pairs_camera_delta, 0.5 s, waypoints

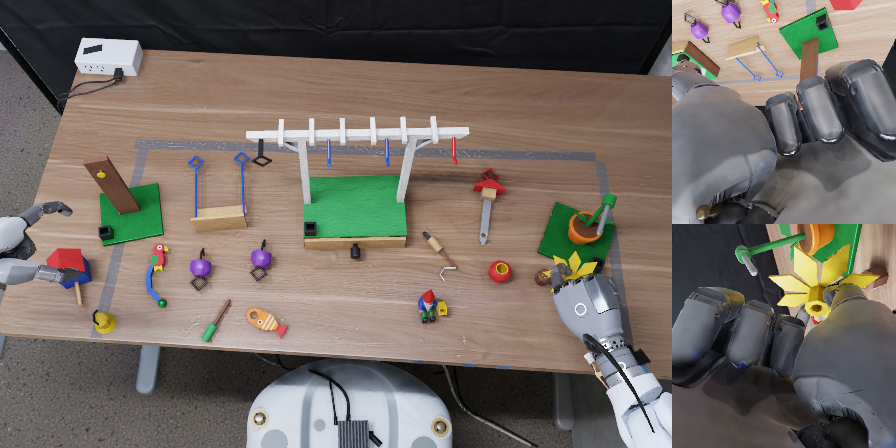R 429 104 1070, 37 -32 87, 38 91 17, 20, tips -44 -152 233, -42 -180 234, -20 -146 137, 1 -146 132, 19 -154 122. L -427 40 928, 51 25 82, -32 -83 45, 96, tips -48 118 233, -51 231 232, -8 146 136, 12 148 131, 31 153 121. Camera 1133, 0 -43 -90

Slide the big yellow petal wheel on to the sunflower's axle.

R: position x=+29 y=-51 z=-17 rotation rx=+20.5 ry=+15.7 rz=-22.2 grip=-20 thumb thumb_x=+0 thumb_y=+0 thumb_z=+0 | L: grip=+1
